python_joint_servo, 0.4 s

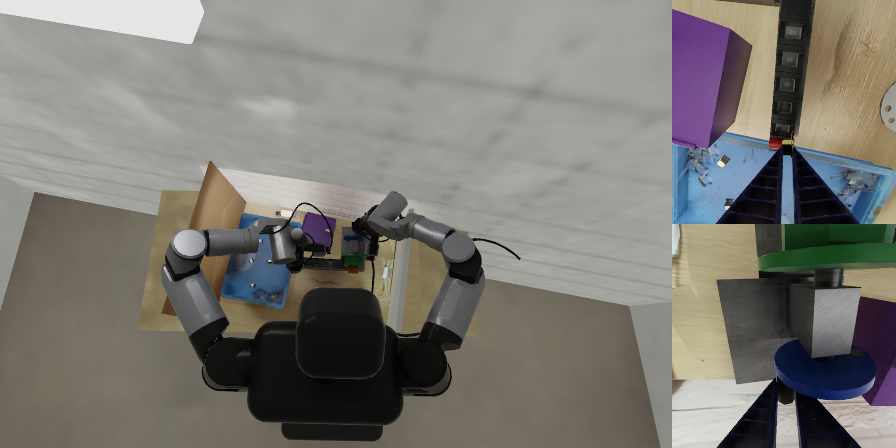R joints 94 -173 -86 -81 85 -52 -37, 433 -112 89, 0 16 -99, 2 99 16, 17. L joints -88 55 -98 -109 81 54 98, 321 114 97, 0 -14 -99, -100 -8 1, 11. Camera 66 -12 1362, 30 0 -95, 2 -100 1
right.servo_j([1.633, -3.012, -1.495, -1.413, 1.489, -0.901, -0.638])
right.gripper.move(0.017)
left.servo_j([-1.532, 0.963, -1.702, -1.906, 1.414, 0.950, 1.708])
left.gripper.move(0.011)

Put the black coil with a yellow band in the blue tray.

right.gripper.move(0.000)
left.servo_j([-1.442, 1.143, -1.741, -2.051, 1.286, 0.863, 1.529])
left.gripper.move(0.000)
